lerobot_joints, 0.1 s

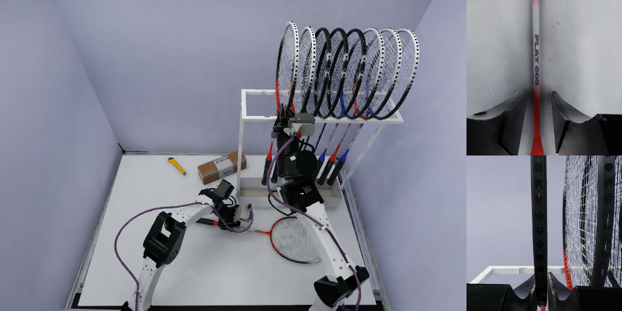R joints 29 99 121 10 24 -12, 454 -143 621, 86 1 51, 3 -100 -3, 7. L joints -34 132 101 -44 36 63, 367 -19 18, -13 -63 -76, -98 17 2, 29. Camera -124 -2 1129, 62 0 -78, 2 -100 2
{"right_j1.pos": 28.6, "right_j2.pos": 99.1, "right_j3.pos": 120.7, "right_j4.pos": 10.4, "right_j5.pos": 23.7, "right_j6.pos": -12.5, "right_grip.pos": 7, "left_j1.pos": -33.7, "left_j2.pos": 131.9, "left_j3.pos": 101.0, "left_j4.pos": -44.1, "left_j5.pos": 36.4, "left_j6.pos": 62.6, "left_grip.pos": 30}

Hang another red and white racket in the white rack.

{"right_j1.pos": 28.6, "right_j2.pos": 99.4, "right_j3.pos": 120.9, "right_j4.pos": 10.2, "right_j5.pos": 23.8, "right_j6.pos": -12.5, "right_grip.pos": 0, "left_j1.pos": -33.9, "left_j2.pos": 132.8, "left_j3.pos": 102.0, "left_j4.pos": -44.2, "left_j5.pos": 36.9, "left_j6.pos": 62.7, "left_grip.pos": 29}
